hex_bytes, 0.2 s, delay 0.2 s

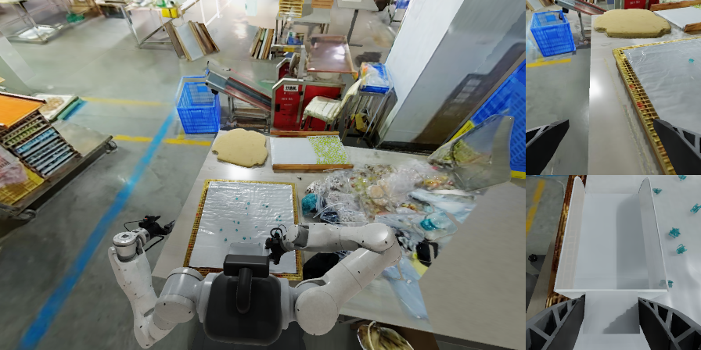R 37 1077 362, -57 82 -2, 7 7 100, 42. L -473 996 500, 24 58 78, 95 0 -30, 80. Camera 1216, 1 78 63, 100 -2 0

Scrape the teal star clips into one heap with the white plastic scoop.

7D280F850800800800FFF800800800800800800000
